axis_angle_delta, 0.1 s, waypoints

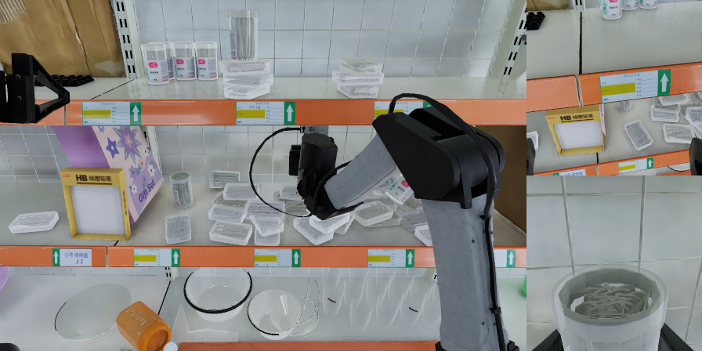R 523 -158 132, 99 -15 4, -15 -99 1, 49. L 174 263 350, 93 -16 -33, -17 -99 0, 98. Camera -215 -20 438, 89 -2 -46, -2 -100 0

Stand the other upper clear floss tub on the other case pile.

right position: -4.8 0.7 0.6; rotation: -0.54 0.28 -0.79 1.3; gripper: 3.8
left position: 0.0 0.0 0.0; rotation: 0.51 0.81 0.29 0.3; gripper: 9.8
